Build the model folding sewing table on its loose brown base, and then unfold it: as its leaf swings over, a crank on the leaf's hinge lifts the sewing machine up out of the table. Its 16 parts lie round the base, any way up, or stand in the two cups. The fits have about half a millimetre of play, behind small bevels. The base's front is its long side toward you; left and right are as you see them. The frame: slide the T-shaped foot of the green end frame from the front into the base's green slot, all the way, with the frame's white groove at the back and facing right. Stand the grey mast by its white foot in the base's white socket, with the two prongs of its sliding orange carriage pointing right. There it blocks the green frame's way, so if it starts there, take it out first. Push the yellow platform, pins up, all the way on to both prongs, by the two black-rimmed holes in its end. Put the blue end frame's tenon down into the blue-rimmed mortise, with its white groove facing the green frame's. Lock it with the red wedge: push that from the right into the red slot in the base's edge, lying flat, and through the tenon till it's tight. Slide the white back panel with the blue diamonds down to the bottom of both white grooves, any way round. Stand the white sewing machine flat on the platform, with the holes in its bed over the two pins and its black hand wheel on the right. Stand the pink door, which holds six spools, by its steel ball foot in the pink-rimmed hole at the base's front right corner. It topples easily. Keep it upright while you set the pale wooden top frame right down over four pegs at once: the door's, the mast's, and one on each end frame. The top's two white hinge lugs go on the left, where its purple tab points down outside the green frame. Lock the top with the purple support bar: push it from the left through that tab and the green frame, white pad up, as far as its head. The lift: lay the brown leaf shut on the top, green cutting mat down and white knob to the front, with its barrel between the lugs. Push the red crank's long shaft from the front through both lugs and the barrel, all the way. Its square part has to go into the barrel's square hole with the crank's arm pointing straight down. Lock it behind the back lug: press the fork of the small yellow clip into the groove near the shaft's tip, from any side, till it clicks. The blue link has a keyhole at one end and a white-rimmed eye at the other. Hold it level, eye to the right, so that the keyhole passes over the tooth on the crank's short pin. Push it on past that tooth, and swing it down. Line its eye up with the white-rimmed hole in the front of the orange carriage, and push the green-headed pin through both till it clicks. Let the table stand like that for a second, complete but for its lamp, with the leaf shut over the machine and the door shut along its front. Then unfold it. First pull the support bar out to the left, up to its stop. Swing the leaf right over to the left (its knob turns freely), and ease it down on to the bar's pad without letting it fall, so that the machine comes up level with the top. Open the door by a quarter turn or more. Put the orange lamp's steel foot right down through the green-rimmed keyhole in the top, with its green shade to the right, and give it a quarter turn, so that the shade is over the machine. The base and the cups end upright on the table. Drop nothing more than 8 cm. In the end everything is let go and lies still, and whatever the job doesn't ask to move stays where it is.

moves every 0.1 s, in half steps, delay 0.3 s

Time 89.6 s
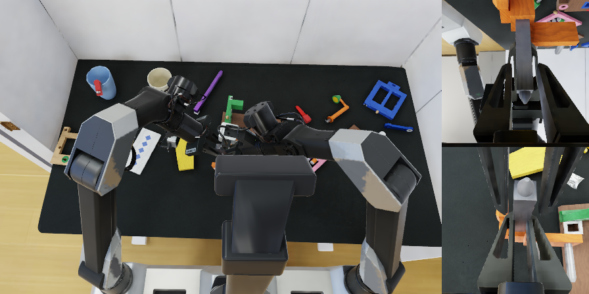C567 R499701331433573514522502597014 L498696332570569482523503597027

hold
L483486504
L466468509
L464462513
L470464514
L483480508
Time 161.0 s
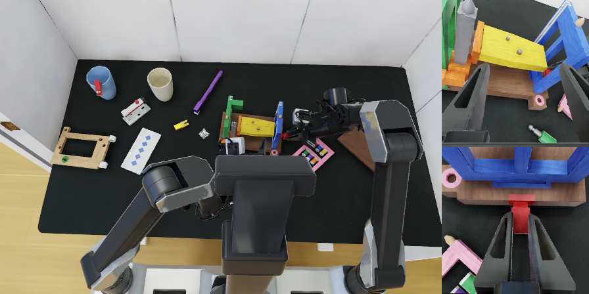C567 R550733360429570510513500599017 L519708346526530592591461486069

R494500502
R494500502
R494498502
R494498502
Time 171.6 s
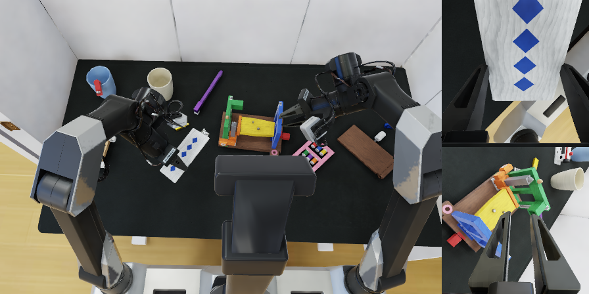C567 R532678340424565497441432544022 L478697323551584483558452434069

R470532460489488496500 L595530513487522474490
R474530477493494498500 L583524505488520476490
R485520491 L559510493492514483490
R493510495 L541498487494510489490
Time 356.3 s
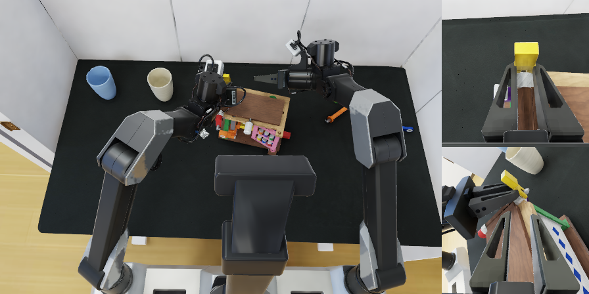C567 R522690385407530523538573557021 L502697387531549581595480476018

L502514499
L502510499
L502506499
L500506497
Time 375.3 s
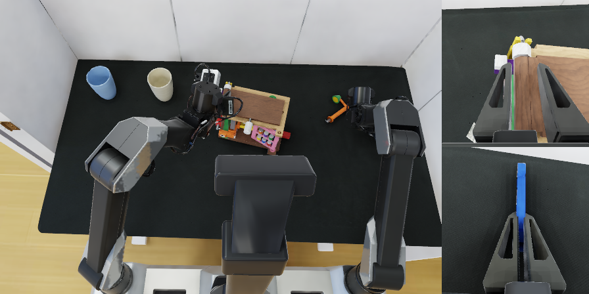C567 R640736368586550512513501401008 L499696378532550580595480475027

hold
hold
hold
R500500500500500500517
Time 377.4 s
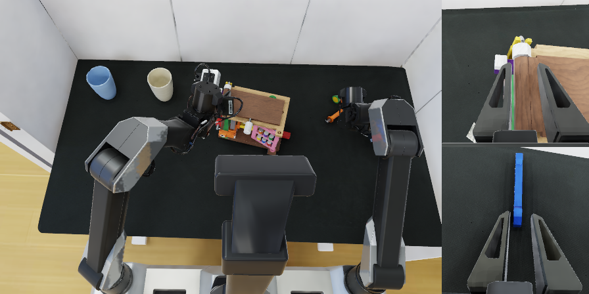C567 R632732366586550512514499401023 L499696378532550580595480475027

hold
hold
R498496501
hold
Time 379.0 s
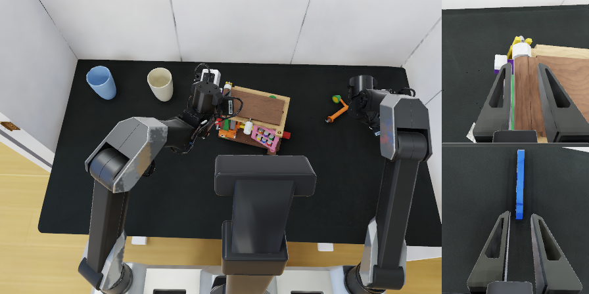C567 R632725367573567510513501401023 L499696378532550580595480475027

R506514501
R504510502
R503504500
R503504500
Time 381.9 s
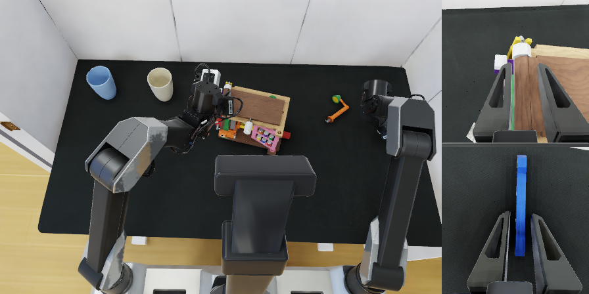C567 R641736368571570510513501401023 L499696378532550580595480475027

R500500497500500500493
R500498500500500500493
R499500498500500500493
hold
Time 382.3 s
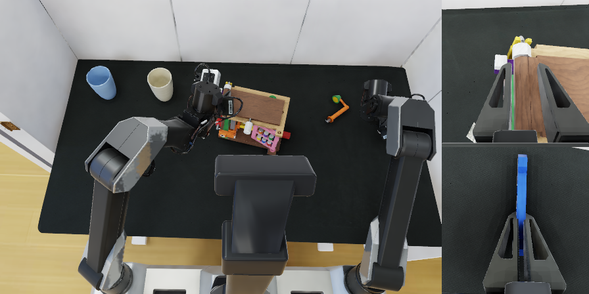C567 R641736368570570510513501401008 L499696378532550580595480475027

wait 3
R500482500 L517488496503502487505
R500462500 L535476492505506478505
R489440509503496503493 L552462481509512467500
R478424520507490505493 L567452472510516458500
R443430538514474511493 L570438456511520450500
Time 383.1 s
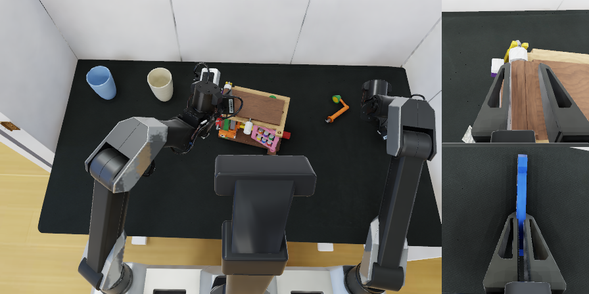C567 R641735367570571508513499401008 L502693379536546581593473474031

R410442554521460516493 L571428445512524444500
R385452555525450518493 L560422428510528443500
R377454551525446518493 L553418419510530446500
R374450538527444517493 L536422414509530451500
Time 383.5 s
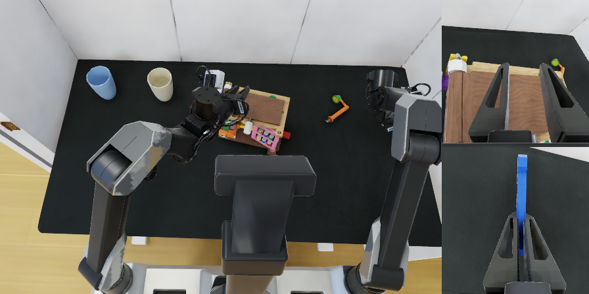C567 R628722375559575529533511406008 L517678370562518576569442457031

R373444533530444515493 L528424413509532454500
R374438519530444512493 L526438430507528464500
R375434511529444510493 L527448445506522472500
R379428497530446509493 L530466473502514483500
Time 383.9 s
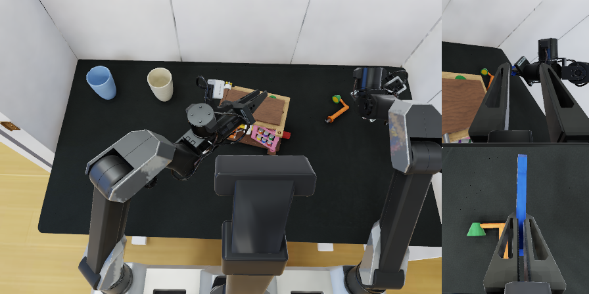C567 R603712383531572562564531430008 L525662354579488561534426441031

R380422489533446506493 L532482495501508492500
R385418475535448505493 L523494502
R388414467535448505493 L511502501
R397412455537450501493 L504506499
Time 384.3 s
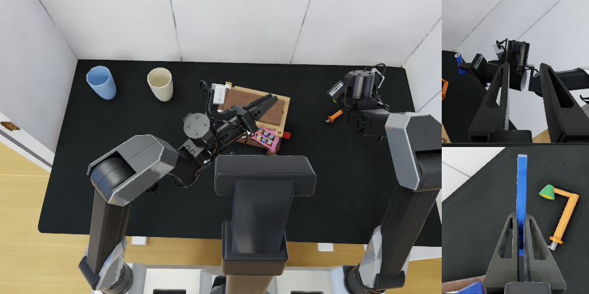C567 R579699383499558582583546468008 L529654349581477554520425437031

R403410447540452501493 L503504497
R410410434540452501493 L503504497
R418410427540454501493 L503504497
R430412423540458501493 L503502497
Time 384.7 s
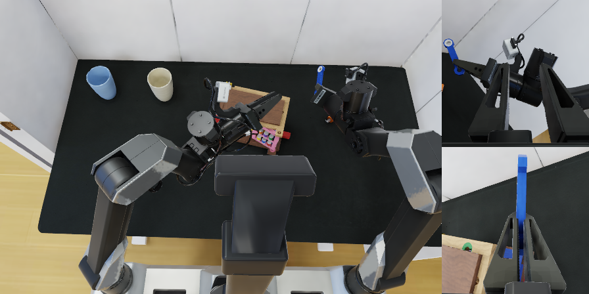C567 R558682374467536588586549512008 L530655349581477553520425437031

R439418421540462501493
R452434428532470502493
R464446436527474501493
R474458452521482501493
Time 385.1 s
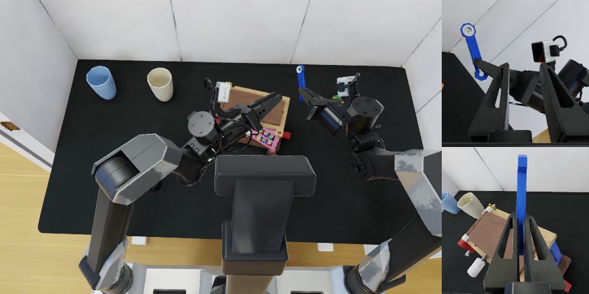C567 R545666359443513581578541548008 L530655349582477553520425437031

R484466464517488502493
R489482480511492501493
R497490493
R499496498
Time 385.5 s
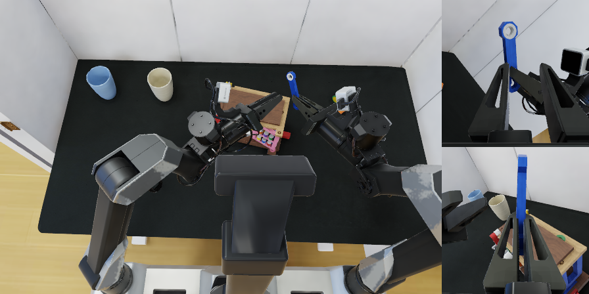C567 R540660350433503575571534562008 L531655349582477553520425437031

R499496498
R499496498
R497496500
R497496500
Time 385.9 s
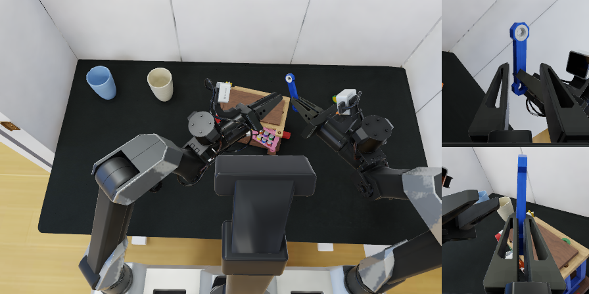C567 R540659350433502574570533563008 L531655349582477553520425437031

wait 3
L516498510500500503500
L527496517498498504500
L527496517
L523498515
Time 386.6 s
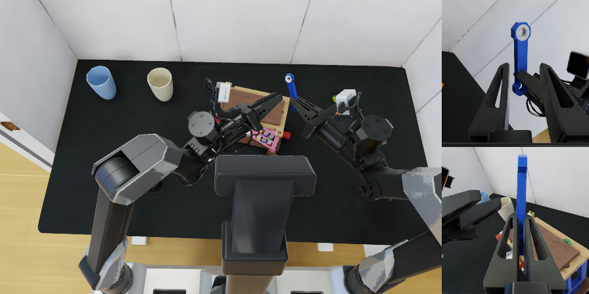C567 R540659349433502574570533563008 L532654350582478553520424438031

L517500515
L516500513
L513500510
L512502508
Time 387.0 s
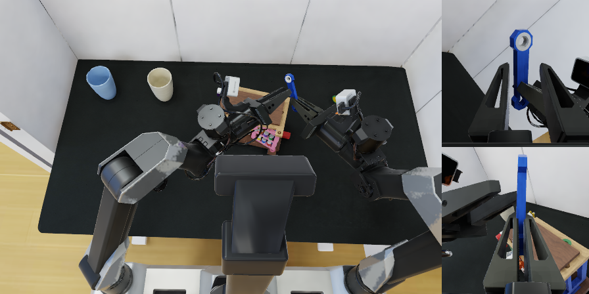C567 R540659349433502574570533563008 L536653352582479553521424438031

L512500508
L510500510
L509500508
L505502506
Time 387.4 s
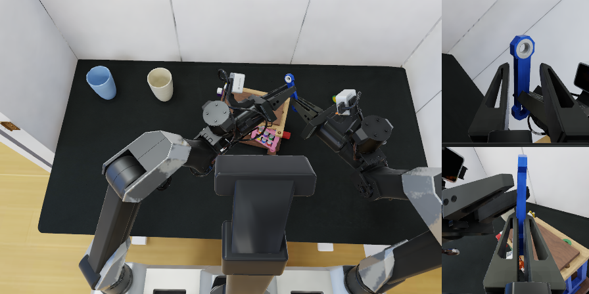C567 R540659349433502574570533563008 L539653354582479553521424438031

L503502503
hold
hold
L498502501501498502468
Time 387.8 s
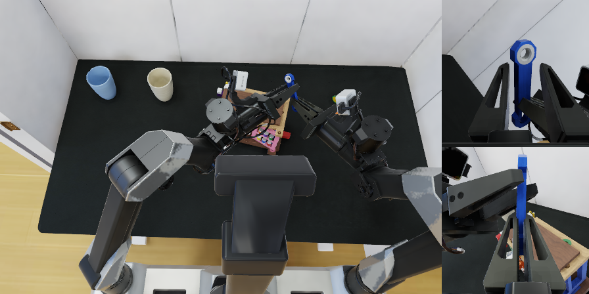C567 R540659349433502574570533563008 L540653355582479553521424438031

L500502500501498502468
L500502500500500500483
L502502499500500500485
L500502500500500500485
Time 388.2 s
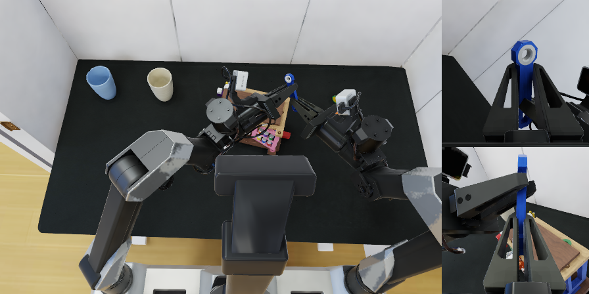C567 R540659349433501574570533563008 L540653355581479554522425438015

L502502499500500500485
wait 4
R501500502498500501515
R500500500500500500515
R501500502500500500511
L495496504
L495496504
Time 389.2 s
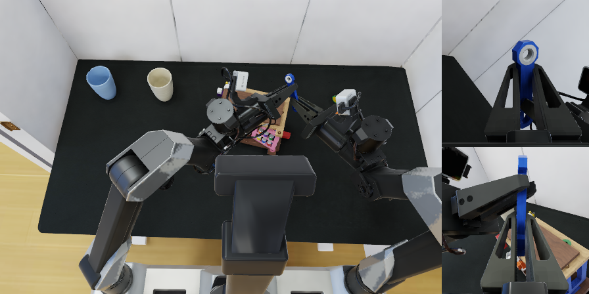C567 R540659349433501574570533563021 L540653355582479554521424438016

L497498503
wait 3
R511500488
R522500480
R525500477500504500500
R522500482
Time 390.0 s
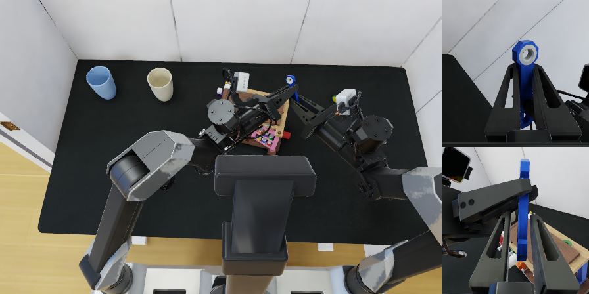C567 R540659348432501573569532564021 L540653355582479554521424438016

R514500489
R512498493
R511500488
R513500487
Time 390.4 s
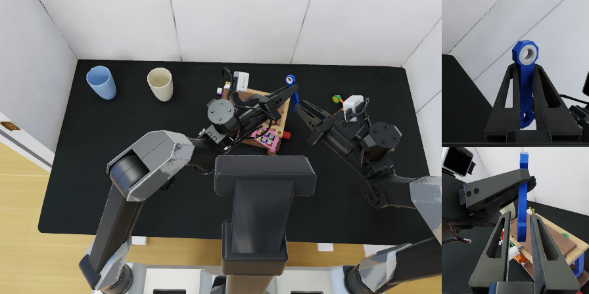C567 R544659345433502574570532563021 L540653355582479554522424438016

R513500487
R514500489
R511500491
R506500495
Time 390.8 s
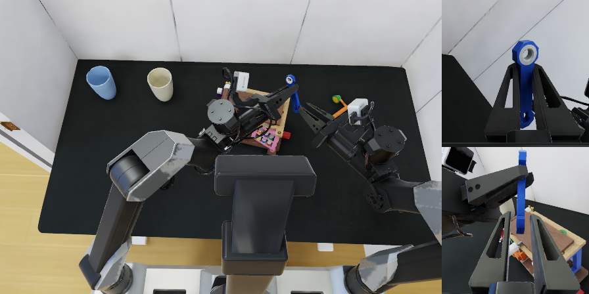C567 R546659343433502574570532563021 L540653355582479554522424438016

hold
hold
hold
hold
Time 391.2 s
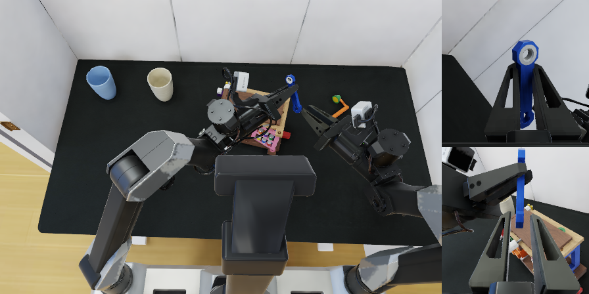C567 R546659342433502574571532563021 L540653355582479554522424438016

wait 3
L497510500506496508490
L494520499512492518490
L491536489520490531490
L489544480523488538490
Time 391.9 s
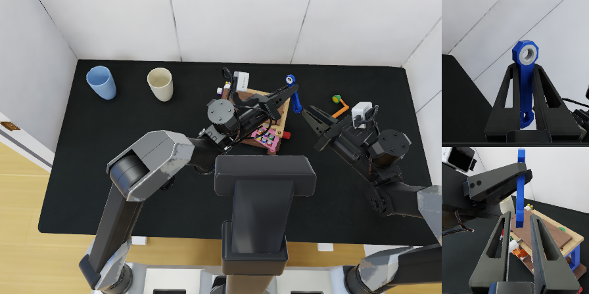C567 R547659342433501574571532563021 L540654355582480554524427436016

L488552466526488545490
L488554450531492552490
L483556444530496553490
L479556445530496553490
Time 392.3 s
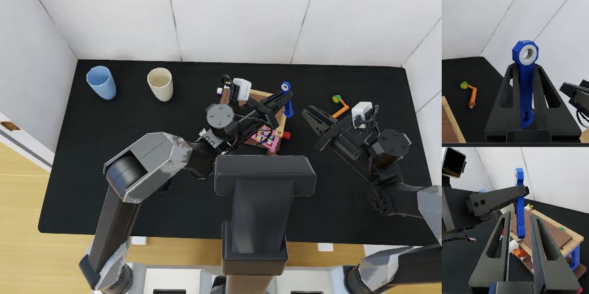C567 R547659342433501574571532563021 L537664351580493560551455427015

R485512510493494495500 L474556452531498555490
R468524518488488489500 L472558456531500555490
R450542527485482481500 L467558465531500555490
R440556531480476478500 L466558471531500555490
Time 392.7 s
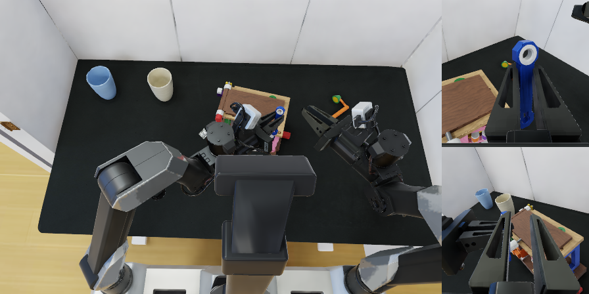C567 R546659342432503574570533563021 L533674343577508563563492423015

R429568527474470475500 L461558480530502556490
R424572523473468473500 L459558487530502556490
R428568512474466475500 L455558495528502557490
R434564504475468479500 L456560500525504557490
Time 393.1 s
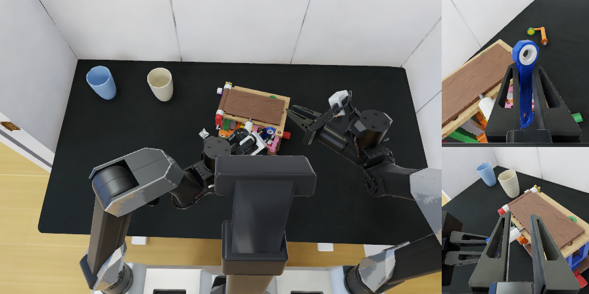C567 R536670348424523561565531569021 L526686338571522567557537427015

R446550497479474484500 L452560508524506558490
R455540492484476487500 L452560513522506559490
R467528491488482492500 L454558522520506556490
R477520493491486495500 L457554527517506553490
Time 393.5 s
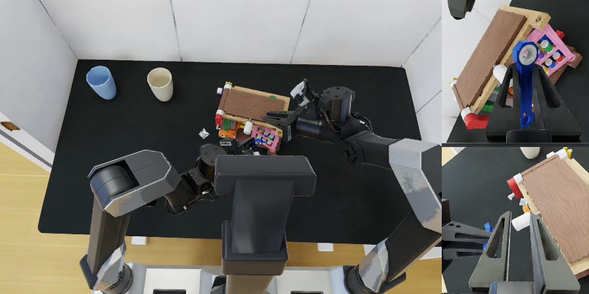C567 R524683349419544538555535576021 L517696338561534571532572438015

R486512496495492497500 L462546533514504546490
R493504498 L470540537510504538490
R495502497 L486526540506504523490
R496502498 L496516539502502512490
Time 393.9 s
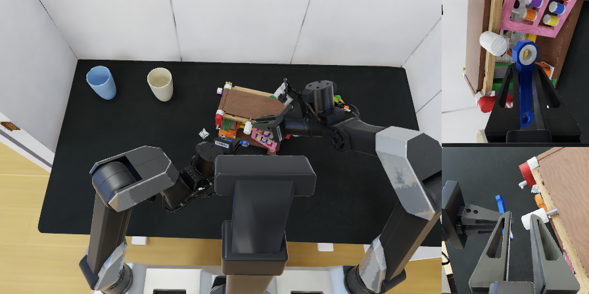C567 R520687348418550528549537579021 L508706343549546574498586449015

R496500498 L500508523
L502504509
R497502497 L503504500
hold
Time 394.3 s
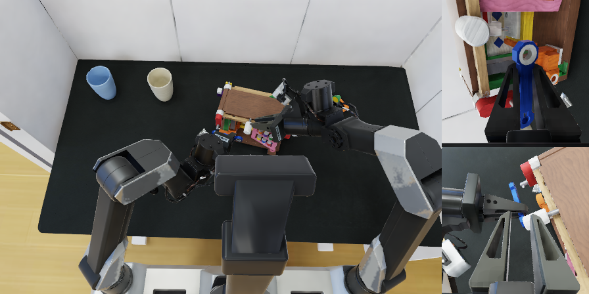C567 R519686348418550528549537579021 L506709350545548575487587452015

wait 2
L505500506
L506500511
L504500512
L503502513
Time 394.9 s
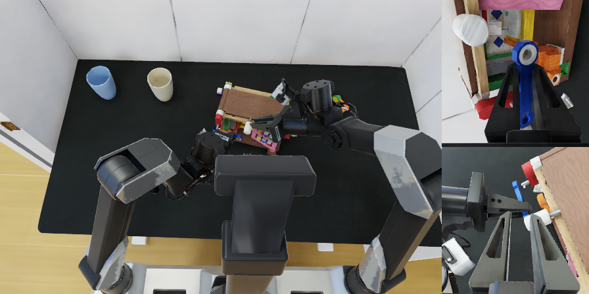C567 R519686347418550527549538579021 L507710350545549575487586451016

L501502514
L502500512
L499500506
hold
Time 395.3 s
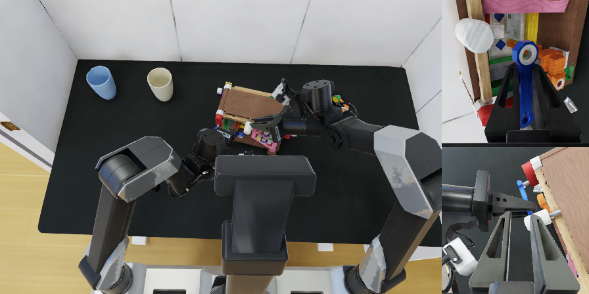C567 R519686347418550527549537579021 L508710353545549575487586452016

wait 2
L501500504
L502500509
L503500510
L502500512
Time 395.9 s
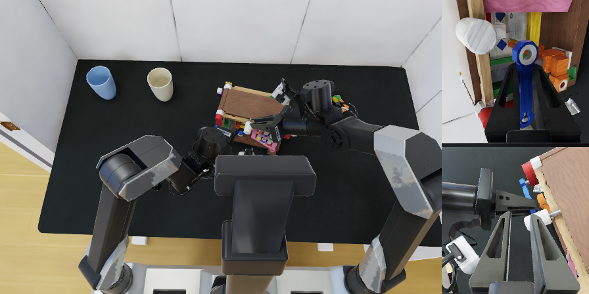C567 R519686347418550527549537579021 L508710354545549575487586452016

L501500507
hold
hold
hold
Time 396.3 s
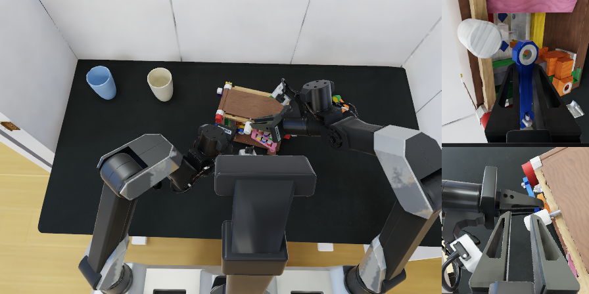C567 R519686347418550527549537579021 L508710355545549575487586451016

L500502500502498506490
L500506500504500515490
L503508497504500517490
L503508497505500516490
L503508497505500516490
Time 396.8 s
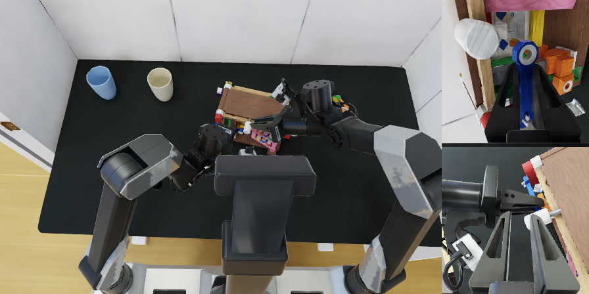C567 R519686347418550527549537579021 L507711355542550576482586453016

L502508499503500516490
L502508499503500516490
L502506499505500516490
L500510497506502523490
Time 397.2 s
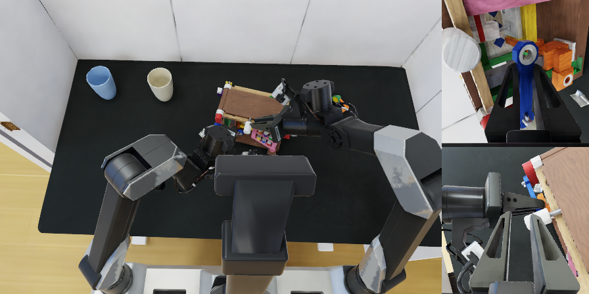C567 R519686347418550527549537579021 L507712355535553577471585455016

L499514498507502528490
L497514500508500532490
L496516498509500537490
L496516498509502539490
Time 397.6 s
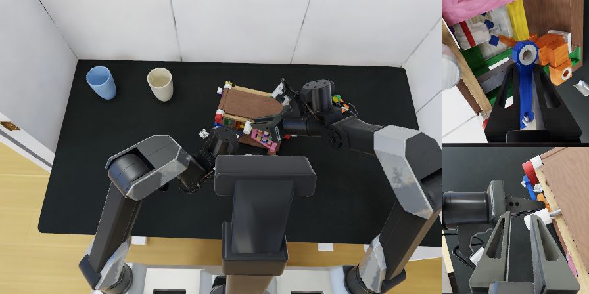C567 R519686347418550527549537579021 L506714356527554579458581459016

L496516498509502539490
L494514499508502535490
L494512499508502532490
L492512499508500532490
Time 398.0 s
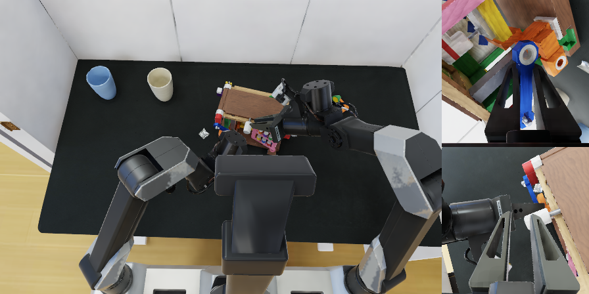C567 R519686347418550527549537579021 L504718356511554583436568464016

L493510501508500532490
L493510501508500532490
L493508501510500531490
L494506499509500524490
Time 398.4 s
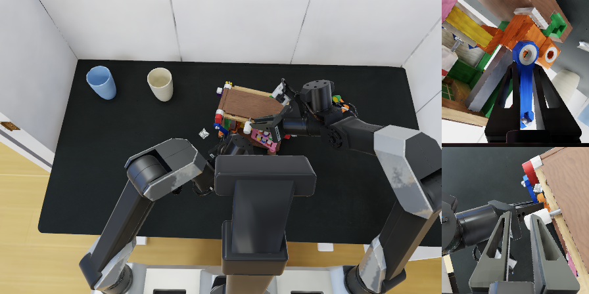C567 R519686347418550527549537579021 L501720357498551586420551468016

L496506498507500518490
L497504497503500510490
L500502497
hold
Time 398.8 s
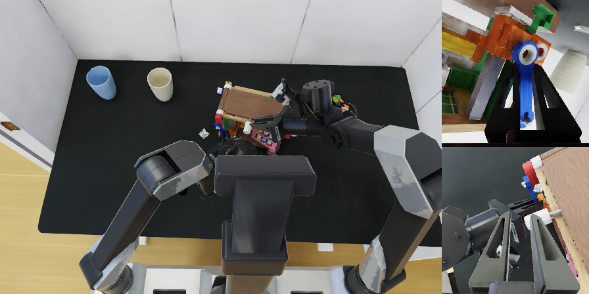C567 R519686347418550527549537579021 L500721357489545589412537471016

hold
L500500497500500500514
L500500497500500500513
L500500497500500500510
hold
